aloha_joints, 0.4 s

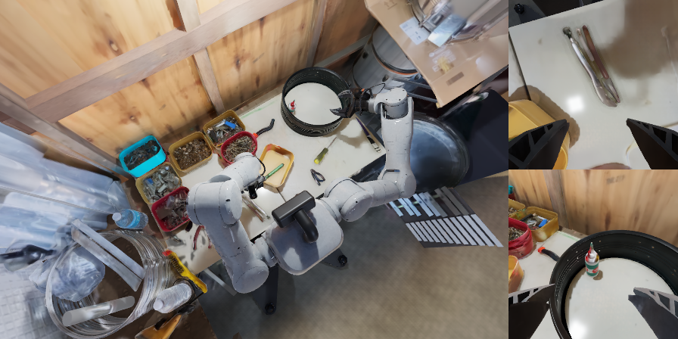R joints -121 -33 150 -93 24 35 75, 366 -504 267, 71 39 -58, 49 -87 1, 79. L joints 121 94 -124 -121 -19 -29 -23, 256 30 152, -8 2 -100, 25 97 -1, 56. Camera 27 151 1258, 26 -16 -95, -53 -85 0
[2.112, 1.638, -2.157, -2.110, -0.333, -0.509, -0.406, 0.71, -2.107, -0.570, 2.621, -1.616, 0.426, 0.611, 1.313, 1.00]

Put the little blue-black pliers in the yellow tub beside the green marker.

[2.092, 1.561, -2.017, -2.215, -0.408, -0.437, -0.394, 0.71, -2.107, -0.570, 2.621, -1.616, 0.426, 0.611, 1.313, 1.00]
